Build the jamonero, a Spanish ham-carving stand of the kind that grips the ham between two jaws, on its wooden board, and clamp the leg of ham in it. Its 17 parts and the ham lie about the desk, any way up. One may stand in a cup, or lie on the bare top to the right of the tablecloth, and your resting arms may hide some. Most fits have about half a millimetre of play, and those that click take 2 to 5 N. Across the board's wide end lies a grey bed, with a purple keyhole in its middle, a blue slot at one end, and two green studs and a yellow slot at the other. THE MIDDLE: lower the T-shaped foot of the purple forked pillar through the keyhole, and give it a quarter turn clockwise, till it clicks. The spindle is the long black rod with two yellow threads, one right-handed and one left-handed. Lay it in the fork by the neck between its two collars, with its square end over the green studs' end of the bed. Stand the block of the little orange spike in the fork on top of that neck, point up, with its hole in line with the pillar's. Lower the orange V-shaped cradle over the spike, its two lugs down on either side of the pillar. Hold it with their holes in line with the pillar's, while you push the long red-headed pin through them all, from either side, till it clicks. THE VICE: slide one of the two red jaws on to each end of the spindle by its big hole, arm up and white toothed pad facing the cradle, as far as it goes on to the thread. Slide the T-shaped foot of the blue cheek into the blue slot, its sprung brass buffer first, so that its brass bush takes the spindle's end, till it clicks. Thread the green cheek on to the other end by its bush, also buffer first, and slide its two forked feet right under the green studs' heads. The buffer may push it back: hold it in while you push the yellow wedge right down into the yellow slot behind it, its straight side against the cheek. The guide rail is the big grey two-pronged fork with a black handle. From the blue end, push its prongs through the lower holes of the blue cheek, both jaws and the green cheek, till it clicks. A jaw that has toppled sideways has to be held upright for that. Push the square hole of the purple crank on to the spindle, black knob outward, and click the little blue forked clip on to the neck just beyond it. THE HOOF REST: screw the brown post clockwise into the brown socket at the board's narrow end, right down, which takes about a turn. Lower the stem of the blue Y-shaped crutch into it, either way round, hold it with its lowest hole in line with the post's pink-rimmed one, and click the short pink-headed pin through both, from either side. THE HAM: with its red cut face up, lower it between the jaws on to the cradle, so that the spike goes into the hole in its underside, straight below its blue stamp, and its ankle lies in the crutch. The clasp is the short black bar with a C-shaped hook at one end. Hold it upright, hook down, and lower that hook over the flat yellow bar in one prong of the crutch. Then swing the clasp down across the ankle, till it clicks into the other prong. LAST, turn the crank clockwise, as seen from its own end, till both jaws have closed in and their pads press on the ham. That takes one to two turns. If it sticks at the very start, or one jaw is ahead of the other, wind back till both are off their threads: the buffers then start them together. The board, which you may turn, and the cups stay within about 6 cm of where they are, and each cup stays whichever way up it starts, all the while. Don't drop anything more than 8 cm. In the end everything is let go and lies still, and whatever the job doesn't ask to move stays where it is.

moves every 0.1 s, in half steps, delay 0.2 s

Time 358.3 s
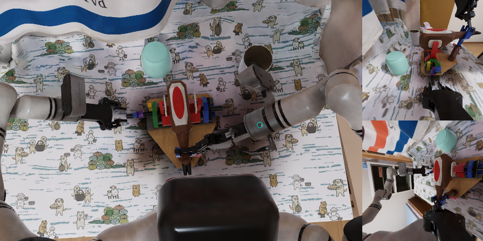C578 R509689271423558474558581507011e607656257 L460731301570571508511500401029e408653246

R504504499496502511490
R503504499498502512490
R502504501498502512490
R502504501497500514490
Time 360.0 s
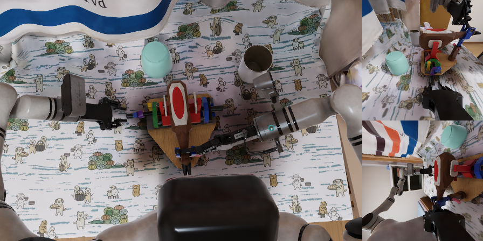C578 R510692271411536472536593503011e605664246 L460731301570571508511500401029e408653246

R500502500497500508490
R500504500499500510490
R500504500499500510490
R500504500499500510490
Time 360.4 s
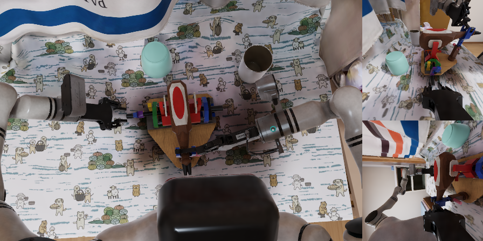C578 R511692271408529472530596502011e603666245 L460731301570571508511500401029e408653246

R500504500498500512490
R500504500499500510490
R500504500499500510490
R500504500499500510490
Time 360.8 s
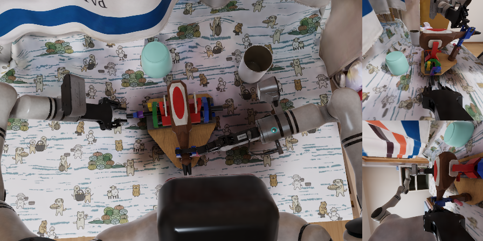C578 R511694271406520472521598502011e601667244 L460731301570571508511500401029e408653246

R500504500497500508490
R498504499499500510490
R499504502500500513490
R499504502498500512490
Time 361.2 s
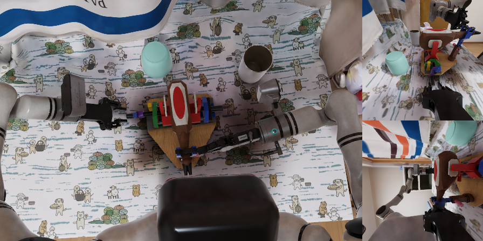C578 R511694271405515472515599501011e599668245 L460731301570571508511500401029e408653246

R497504501499500510490
R498504499499500510490
R500504500499500510490
R499504502499500510490
